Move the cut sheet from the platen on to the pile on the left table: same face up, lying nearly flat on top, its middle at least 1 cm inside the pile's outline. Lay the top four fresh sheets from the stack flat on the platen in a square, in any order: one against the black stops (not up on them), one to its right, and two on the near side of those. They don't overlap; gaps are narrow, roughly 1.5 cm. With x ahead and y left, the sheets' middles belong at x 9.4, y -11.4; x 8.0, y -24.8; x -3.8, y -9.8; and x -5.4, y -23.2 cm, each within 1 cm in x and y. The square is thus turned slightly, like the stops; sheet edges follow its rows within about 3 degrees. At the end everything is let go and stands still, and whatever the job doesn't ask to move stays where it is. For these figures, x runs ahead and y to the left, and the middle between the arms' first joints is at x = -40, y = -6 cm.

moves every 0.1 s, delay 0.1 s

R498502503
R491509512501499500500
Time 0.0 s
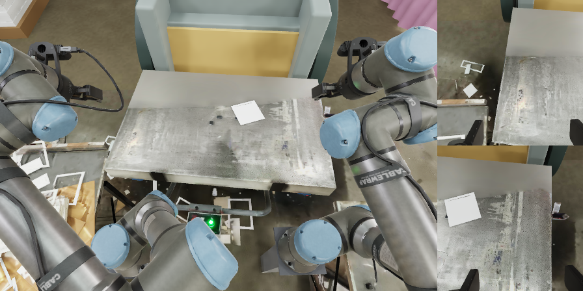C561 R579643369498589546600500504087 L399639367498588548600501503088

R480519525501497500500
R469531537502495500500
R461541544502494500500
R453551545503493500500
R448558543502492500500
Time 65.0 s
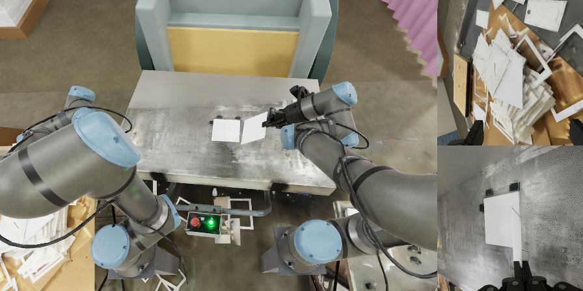C561 R535700383433572515572569490003 L345704338452564440541576550088

R437510465495495508498
R448508465495495507498
R460506468496496506498
R472504474497497504498
R483502483498498502498
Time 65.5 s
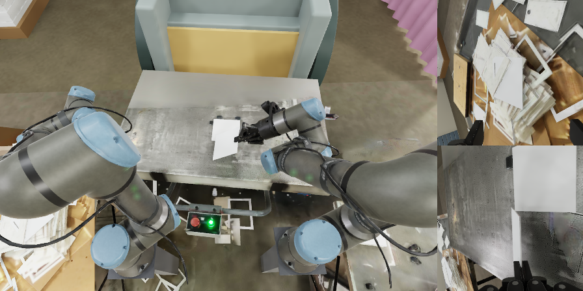C561 R510704369424565506564576490003 L345704338452564440541576550088

R492501492
R498501498
hold
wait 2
R500505499
R500511499
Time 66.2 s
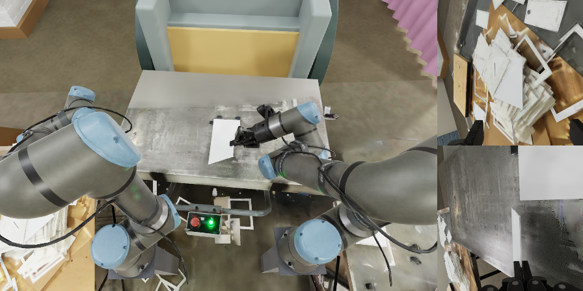C561 R506704366423564504564576490002 L345704338452564440541576550088

R500515499
R500515499
R501512498500500500514
R502510498500500500505
R504510498500500500510
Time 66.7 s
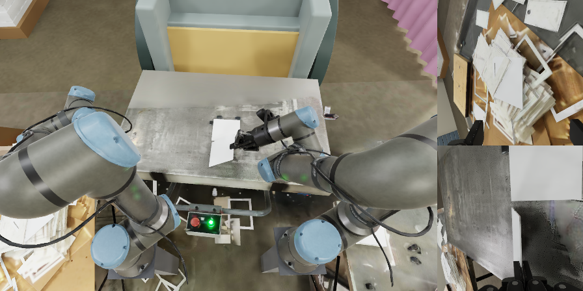C561 R507710365423564504564576490009 L345704338452564440541576550088

R506511499
R506513499500500500509
R506514499500500500505
R505515498500500500510
R505516498500500500506
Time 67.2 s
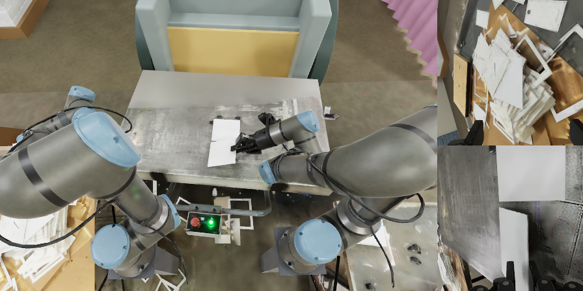C561 R509715365423564504564576490017 L345704338452564440541576550088

R503510498500500500505
R503511499
R502511499
R502512499
R507506498
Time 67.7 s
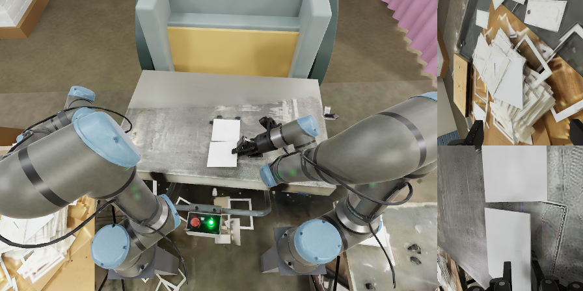C561 R510721364424564504564576490023 L345704338452564440541576550088

R512502498
R516500498
R515499499
R527483494
R540468489
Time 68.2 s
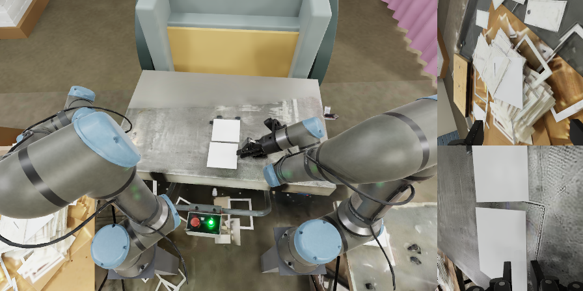C561 R516722364424564503564576489023 L345704338452564440541576550088

R550455485500500501540
R549455485500500501540
R549454486501500500540
R549454486501500500540
R549455486501500500538
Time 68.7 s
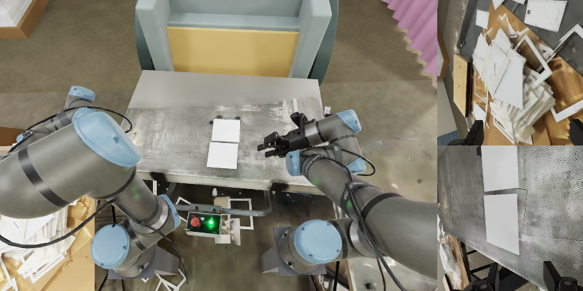C561 R537703357423564503564576489056 L345704338452564440541576550088

R549455485500500500525
R531471491501500500513
R513487496
hold
hold
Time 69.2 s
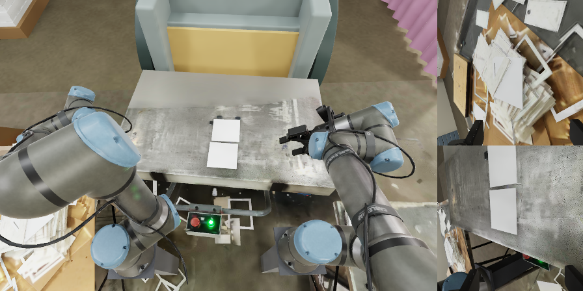C561 R552690353423564504563577490088 L345704338452564440541576550088

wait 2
R504503499500500499500
R515513495501501495500
R533527488503502489500
R550541480505503483500
R564550472506503478500
R574555463505503474500
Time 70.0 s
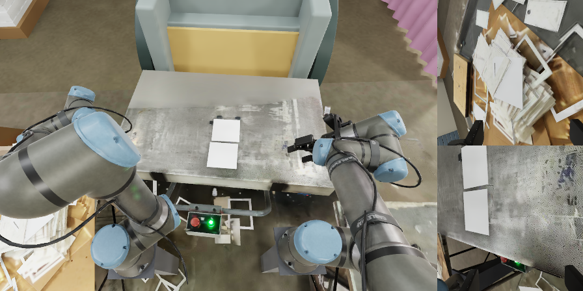C561 R564700347434574508574567491088 L345704338452564440541576550088

R581557453503502471500
R584555445500502470500
R583551438498502471500
R578544433496502472500
R569537431494502474500
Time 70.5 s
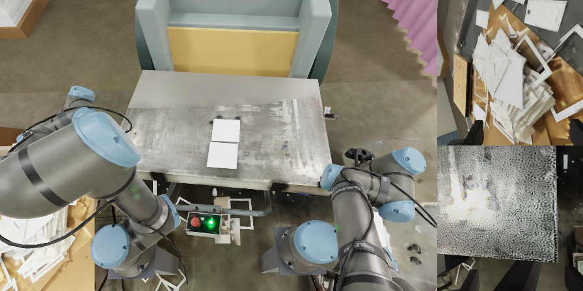C561 R600725324472596511595529489088 L345704338452564440541576550088

R559529433492502476500
R547522440492501481500
R534515453493501486500
R520509470496500492500
R509503487498501496500
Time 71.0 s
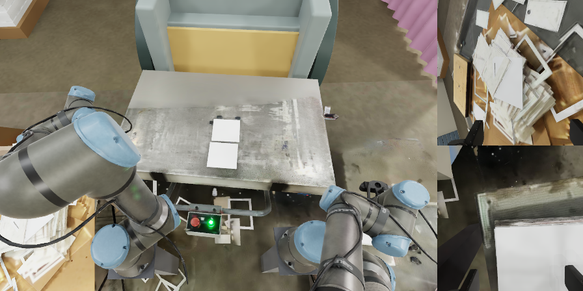C561 R622736297503600500599497486088 L345704338452564440541576550088

R502500496
hold
hold
hold
hold
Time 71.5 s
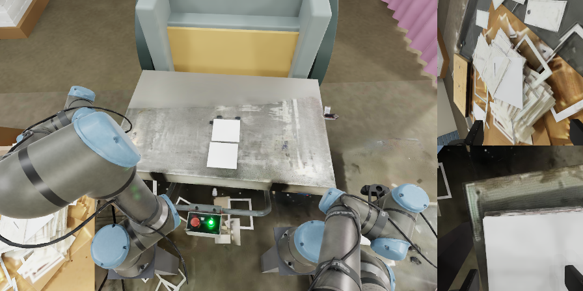C561 R623737295505600499599495485088 L345704338452564440541576550088

R500502500
R499505500
R500505500
R501504500
R503501500
R503501500
R505500499
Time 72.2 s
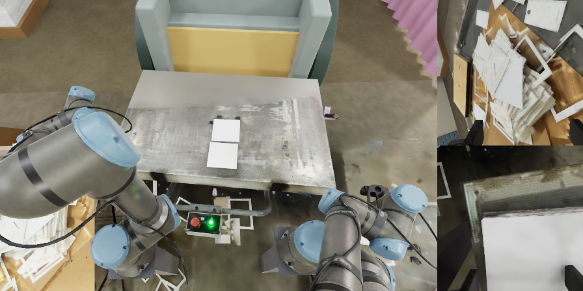C561 R623738295505600499599495485088 L345704338452564440541576550088

R507500500
R510500499
R511500499
R511500499
R511499499
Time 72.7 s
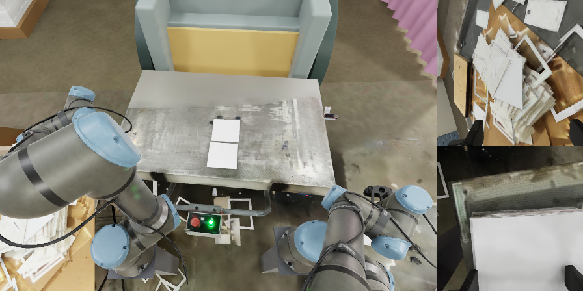C561 R627738295505600499599495485088 L345704338452564440541576550088

R511499499
R511499499
R508499499
R506498500
R507497500
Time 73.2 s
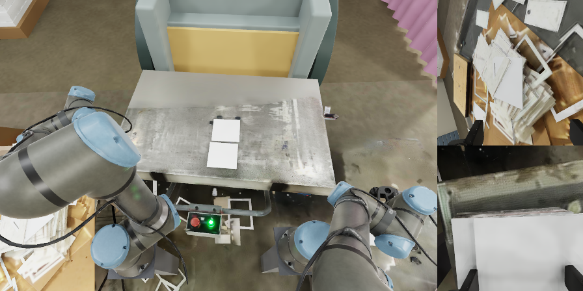C561 R631738294505600499599495485088 L345704338452564440541576550088

R509498499
R511499499
R511500499
R512500499
R511500498
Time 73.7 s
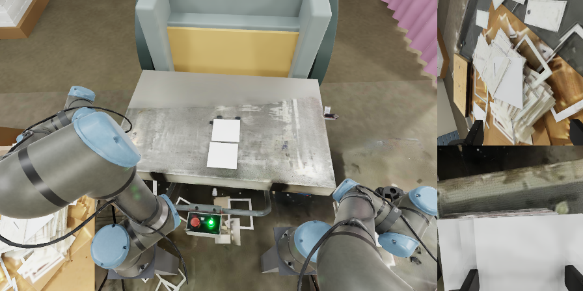C561 R635738293505600499599495485088 L345704338452564440541576550088

R507492499
R501485501
R496463495500500500460
R493448490500500500460
R493434485501500499460
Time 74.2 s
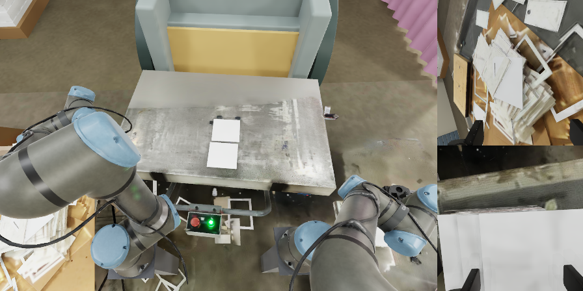C561 R636730292505600498599495485077 L345704338452564440541576550088

R492436485500500499460
R495458490500500499469
R498482496500500500479
R500500500500500500494
hold
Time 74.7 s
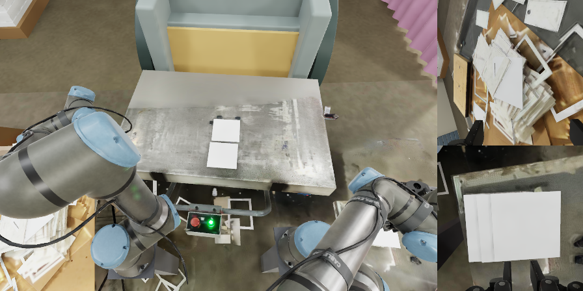C561 R633711288506600498599494485023 L345704338452564440541576550088

hold
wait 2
R501500500500499501500
R501499500499499504500
R503497502497498509500
R505495503496498513500
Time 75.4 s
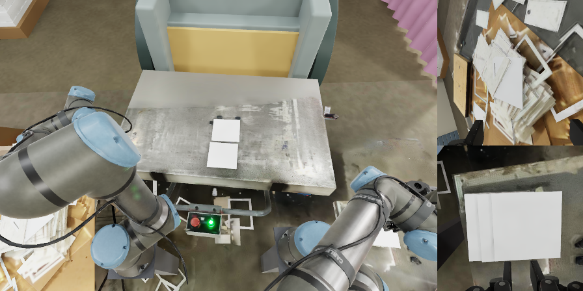C561 R633711288503600498599497486023 L345704338452564440541576550088

R508496504495498517500
R511497505496498520500
R515500507496498523500
R520504508498499525500
R524509507500500527500
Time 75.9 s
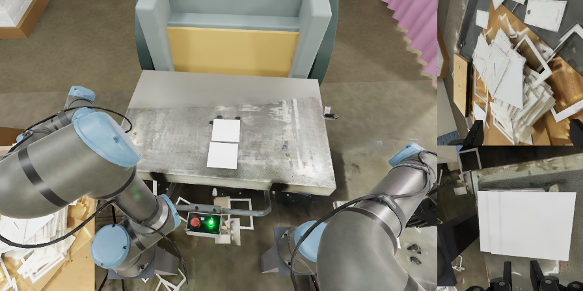C561 R638710290474596491596525489023 L345704338452564440541576550088

R527514506503501528500
R529519504505502527500
R530524502506504526500
R530528500507505524500
R528529498507506522500
